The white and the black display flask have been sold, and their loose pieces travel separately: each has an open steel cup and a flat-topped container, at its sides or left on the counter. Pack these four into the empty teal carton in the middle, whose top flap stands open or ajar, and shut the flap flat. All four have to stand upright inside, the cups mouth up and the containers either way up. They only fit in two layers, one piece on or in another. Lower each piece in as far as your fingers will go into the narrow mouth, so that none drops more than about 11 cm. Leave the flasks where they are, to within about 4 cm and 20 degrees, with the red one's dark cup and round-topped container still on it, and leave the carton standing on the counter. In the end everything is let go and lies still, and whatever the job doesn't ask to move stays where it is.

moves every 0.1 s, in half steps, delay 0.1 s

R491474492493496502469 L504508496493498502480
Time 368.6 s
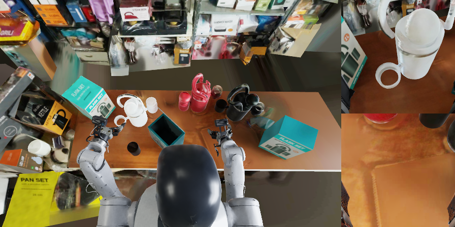C565 R564775352488557581599499515121e575770231 L417736351525527593596503473121e430765236

R484448482483494503469 L508516491486498503480
R484422485485492505480 L513516490485498505487
R483418486485490505500 L513516490485498505500
R486420486484492502500e669434581 L513518490485498505500
R491442495492494500500e675426554 L508510494492500503500e469494486
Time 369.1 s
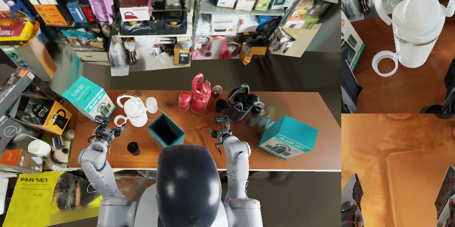C565 R557760346477568569597510522091e585764244 L419741349521541589597502476102e428765236

R507452487487492490500e685386556 L508510494492500503500e460490484
R494442480483490495500 L510520487485500505500
R500430483484490490500 L512522487482498505500
R503450491490494493500e573396545 L510512493489498503500
R497450494493496493500 L511508494492500503500e452484487
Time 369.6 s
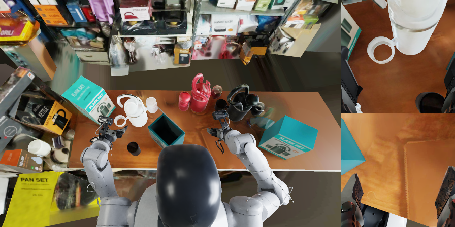C565 R554747341474578556595512528090e618737260 L421745347519551584597501477102e421763235

R477446483487492496500 L511514491487500504500e437478484
R471434481487490496500 L512524487482500507500
R487452493494494494500 L511516491489500503500
R479456493497494494500 L508510494490500502500e453478494
R459458482493492496500 L508516491486498503500e438470496
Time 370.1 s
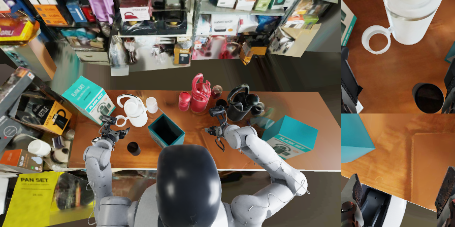C565 R547737337472584546593513534090e623718269 L423748345517559579598500479102e413760234

R450448480493490493500 L510522487482500507500
R467462488497492494500e494428530 L510516490487500504500
R462466491501492493500 L508510494490498502500e456472502
R449472484500492492500 L510516490486498503500e442462503
R433468477500490492500 L510522487483500506500
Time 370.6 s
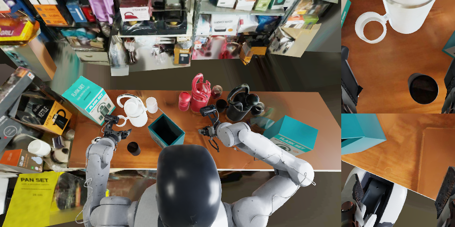C565 R536728332473587541591510540090e621702278 L425752342513569571598501481102e402753235

R454478487500492494500 L508516491489500503500
R452484487503492494500 L508512494489500503500e461466509
R442488483504492493500e460448536 L508518491486498503500e448454514
R427484477504490490500e447438541 L507520490483498506500
R452486487505494491500 L507514493489500503500
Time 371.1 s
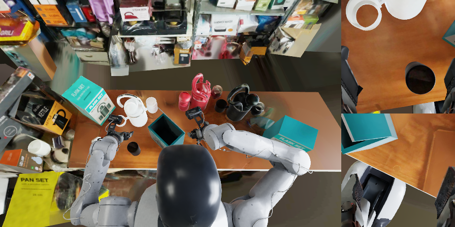C565 R522724328476588540589504546090e612691287 L427756340510578561598501482102e392745238

R449490484504492493500 L508512494490500502500e466464515
R439490483504492493500 L508518489484498502500e459452519
R426488479505490491500e439346483 L505520489483498506500
R449490487504496493500e457348467 L506512494489500503500
R456486494510500490500e443352462 L508512494489500503500e475464520
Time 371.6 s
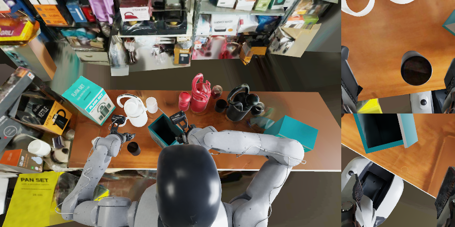C565 R508723322476589539585500553090e599676292 L429760338508584553599501483102e386738243

R446480495512498487500e425388475 L508518489486498503500e469454523
R433484486511494488500 L505520489485498505500
R452490490507494493500 L506512494489500503500
R453508505506500500500 L508512494487500502500e485468524
R442520520507504507500 L508516489484498502500e478454529
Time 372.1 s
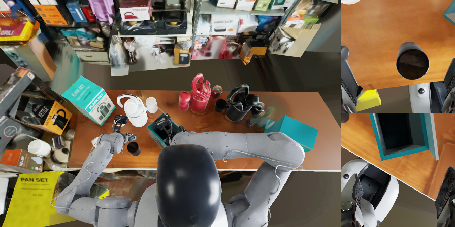C565 R494720321480587545584492554090e585655287 L431764335507590542599500484102e382732249

R435528524510504507500 L505520489483498503500
R462518513506502503500 L504512496490498502500
R478528520504506507500e472496503 L506512494489498503500e492470523
R474542536506510514500e476508513 L507516490486498503500e488458530
R473556543509512514500 L505518491483498503500
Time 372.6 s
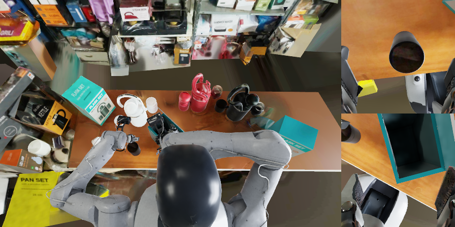C565 R484727328475581552587496549090e576654289 L433768333504595531599500486102e380724255

R483538523503508508500 L503510494489498503500
R499548510 L506512494489498503500
R505560518500502503500e489514512 L508518489484498502500e499468530
R507568515e485512510 L508520489483498503500
R522542521503504500500 L500510497492500503500
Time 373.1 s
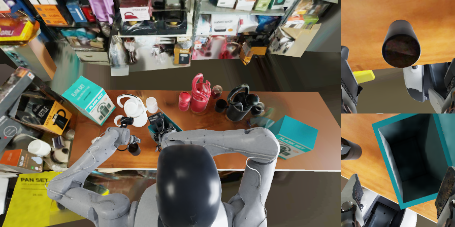C565 R482740334473579555589500545090e573657293 L435772330502598518599500488102e379717261

R527516529
R538490539501506501500e515470476 Le493476504
R542470546504508501500e515454464 Le493470504
R549462558510508501500 L496498501
R552472558507508501500
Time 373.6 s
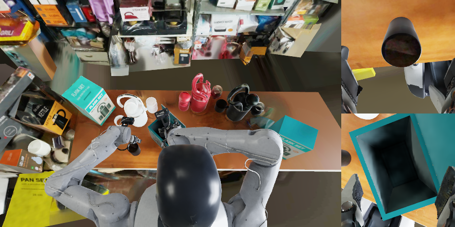C565 R490738343474577559591499542090e575654290 L435772330501599517599501488102e379713263

R543480547504508501500
R542492549506508503500e510486484 Le494472503
R546502553506508503500e510490487 Le493468504
R546504550504508501500 L494498500
R541516547506508503500
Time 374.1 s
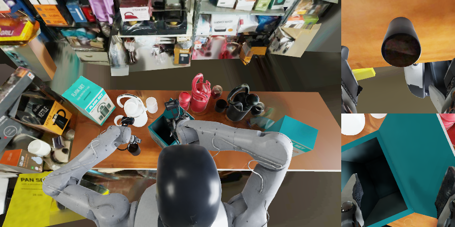C565 R501736355476574563593499536090e580652287 L435772330502599517599501488102e378710264

R542530549506508503500
R539534537503508500500
R532542533504508501500 Le496474504
R528552535506508503500 Le496474504
R527556526501506501500e496528521
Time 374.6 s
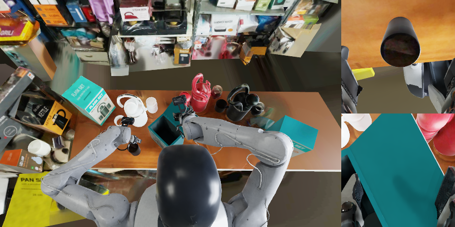C565 R509745365479569569595499530090e582656290 L435772330502599517599500488102e378708264

R511510508e496500501
R497472497
R491466497
R493472496
R496476493 Le499480504
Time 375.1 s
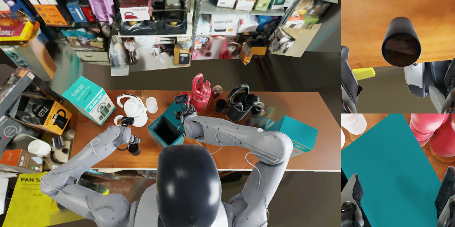C565 R510742366480570569596500529090e582656290 L435772330502599517599500488102e378706264

R494472494 Le499478504
R496478496
R496482496e490480487
R497484497e487480488
R497484497
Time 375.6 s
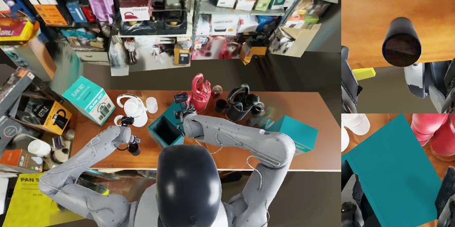C565 R509737365479569569596500529090e581653287 L435772330502599517599500488102e377704265

R499486496
R499488496
R497492497 Le500486503
Le500486503
hold
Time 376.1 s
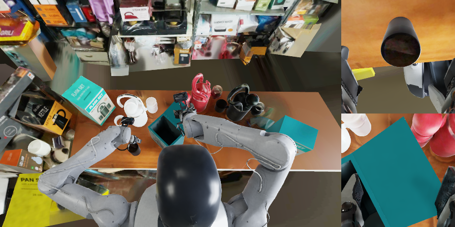C565 R509735364479569569596500529090e581651286 L435772330502599517599500488102e377703265

hold
hold
hold
L499520496500492500500
L497538492500486500500
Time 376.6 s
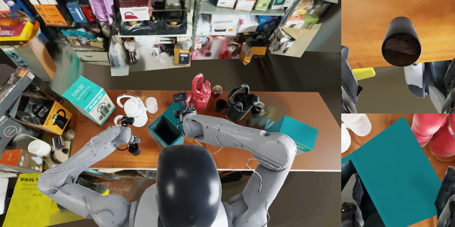C565 R508735364480570569596500529090e581651286 L435773331501598518600500490102e377703265

L498558482497486500500
L501560482497488500500
L501554482497490500500
L500532489499494499500
L498526490
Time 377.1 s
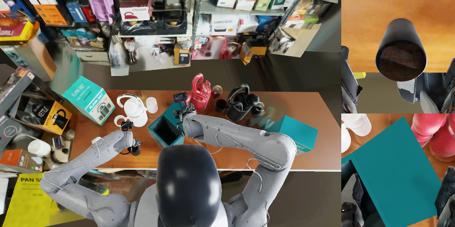C565 R508735364480570569596500529090e580651286 L435785327500598517600500501102e378707264

L498526493
L500528492
L500524492
L501520493
L503518494
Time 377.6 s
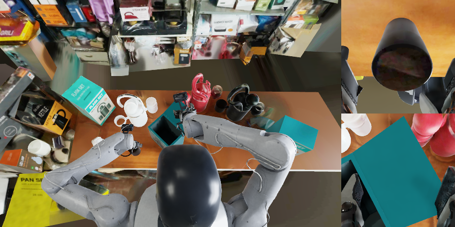C565 R508735364480570569596500529090e580651286 L434790326500598518600500501102e378708264

L503518494
L500518494
L500516494
L501510496
L503504497
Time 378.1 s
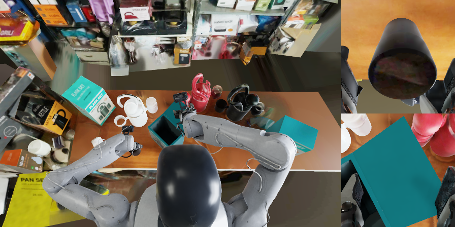C565 R508735364480570569596500529090e580651286 L434793326500598517600500501101e378709263

hold
hold
L501502499500500500460
L501502499500500500460
L501502499500500500460
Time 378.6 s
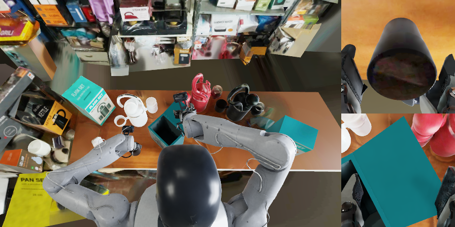C565 R508735364480570569596500529090e580651286 L435793326500598517600500501077e378709264

L499502499499500501460
L499502499499500501460
L499502499500500500460
R528496497497504500500 L501472499
R556492496494506500500 L504444499497498500490
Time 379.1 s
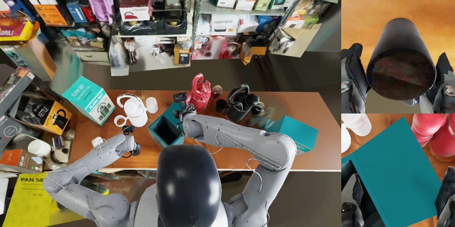C565 R510735364480570568596500528090e582651284 L434792324500599516600500501077e378708264

R575486497493508502500 L514424508497498500490
R576484498493508502500 L520420514499498499490
R576484498496508501500 L526420514499500499490
R551490499499506501500 L519444512
R551492499496504501500 L523446514499498499490
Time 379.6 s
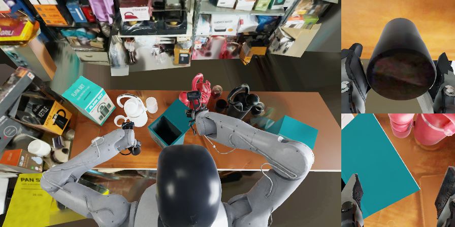C565 R527732363484574566598502522090e592649278 L438776325500599512600500502077e379704268

R562492499493504502500 L528438508493496499490
R578486503496508501500e556512471 L534426513493498499490
R552490503e543514481 L523446511
R550494503497504503500 L523448511497498500490e512460525
R561494503496504504500 L527440507493496499490e516444529
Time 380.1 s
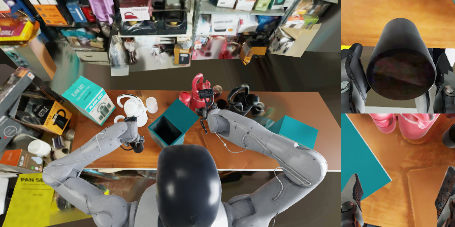C565 R540731362485576563598503519090e601650272 L445763325501600504600499505077e382696274

R577490507497506503500 L530424512494496500490
R555490506 L519446512
R554492507500504503500e535518481 L519446512501496504490e533376512
R562492510497502503500e541524478 L514436508496494504490e537404511
R577492513497504506500 L524424515496496501490
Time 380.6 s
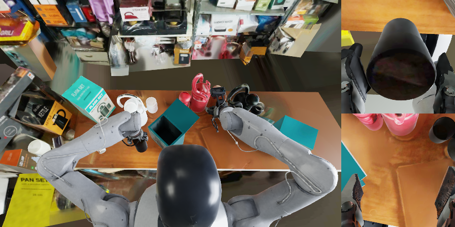C565 R557729364485578561598505517090e609653265 L452747326502600496600499508077e390675280

R553492509 L519448510
R554494510 L527452509497498500490
R562494513500500503500 L535444506494498500490
R578494517499504504500 L541432512497498500490
R553496512 L528454508
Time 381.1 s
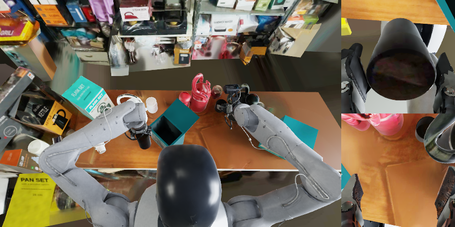C565 R570728366484578560598508516090e615657261 L460735327502600492600499510077e398664282

R554496513e527526490 L537466511503496500490
R564496514500500503500e531532488 L553466512504496501490e561432500
R575496517500502506500 L561458517509496503490
R553498512 L537470513506498503490
R553496512500502503500 L541490515510498504490
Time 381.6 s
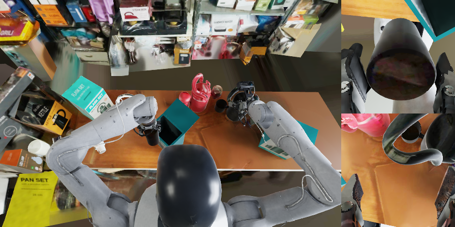C565 R584726369483578560598510515090e621662258 L471728330502600495599499513077e411651283

R561496514 L558502517516496504490e569452494
R580496518501504504500 L570500517518498504490
R553500512e516526498 L544498512513500504490
R554500510499502504500e516526501 L544510512513500504490e554476496
R560498513 L556520517518498504490e569476497
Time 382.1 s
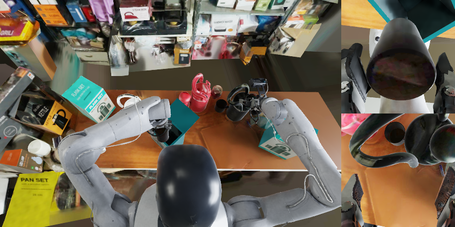C565 R599725372480578560598513515090e623666258 L486730334500600508599499516077e426644283

R580496518 L563526516521498507490
R553500512 L541518509514500505490
R555506512499504501500 L520506500e537482488
R564508514 L506498500e531476477
R578508517e506526517 L499494504
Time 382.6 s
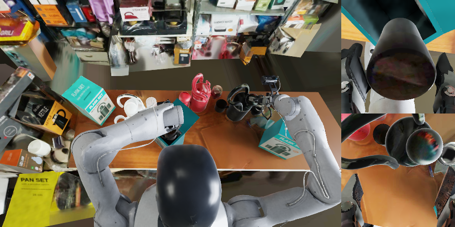C565 R613725376480577560598514514090e624669260 L493734335497599516599500516077e436640283

R550508512e506522511 L500494503
R550518512500506500500 L501496501e525480477
R558528514501506496500 L503496500e535474470
R570532517500506494500 L494496503
R547526509499504496500
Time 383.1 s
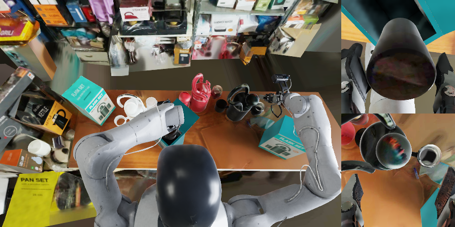C565 R627728379483577561599512511090e624672264 L493733336496599517599501516077e441637278

R541534509498506493500 Le535482472
R544544515500506489500 L503500497e546478467
R551554513498508487500 L494496503
R537540508500506492500e502522513
R526538505500506492500e503520508 Le533488477
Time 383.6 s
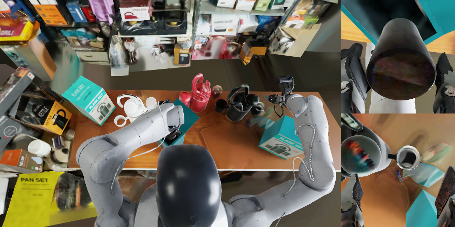C565 R638738383494578562600504505090e623676268 L494733335497599516599500516077e446634275

R521536507500506492500 Le539486471
R518538504498504493500 L497498503
R514530503498504493500
R514524503498504493500
R509520503 Le526492481
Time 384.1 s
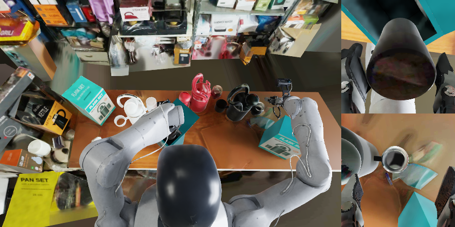C565 R641744384500579562600499501090e623678270 L493733335497599516599501516077e449633273

R509518503 Le528492480
R510516501499502496500 L497498503
R509516503
R507516501501502496500
R506512500
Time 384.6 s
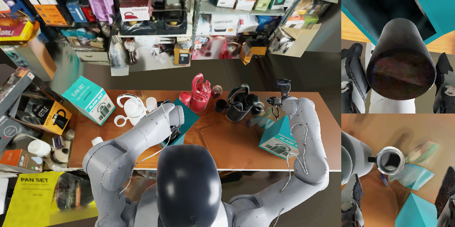C565 R643747385503578562600496499090e622679272 L493733336497599516599501516077e452632271

R503508497 Le515496490
R504504499 Le513498490
R504504499
R503502500
R501502499
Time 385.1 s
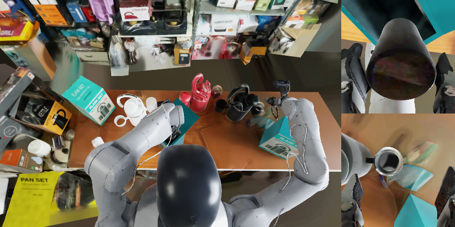C565 R643748385504578562600496499090e622679272 L493733335497599516599500516077e454632270

hold
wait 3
R497518494493498499500 L497510503501492499490
R494536492484498499500 L497518506503484500490
R490558487479498499500 L494532500501476501490
R487570488476498499500 L497540497500470500490
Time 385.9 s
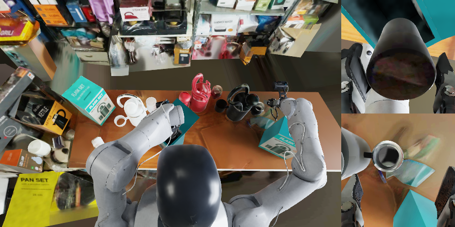C565 R643754383503583555600495501090e620681275 L494736337496598518596499527077e456633271

R486572492479500502500 L496544496499468501490
R484568499483502506500 L494544497499468501490
R485564505489504509500 L497544497499470501490
R486562506490506510500 L497542497499470501490
R485562507490506510500 L499542496500468503490
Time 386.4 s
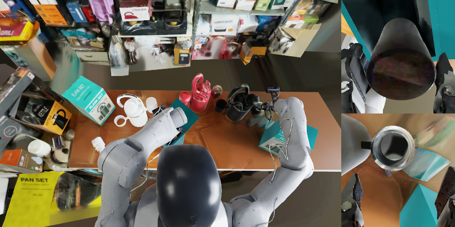C565 R639770382499590543600502499090e615689284 L494746336492598515585499553077e462637274

R485562510493506510500e475564532 L499542496500468503490
R488556516499508504500e481554523 L497554494499474501490e513526529
R493546519503508500500 L497558497499482501490e497530541
R493530516503504497500 L503548491497488500490
R496518516504504496500 L504538496
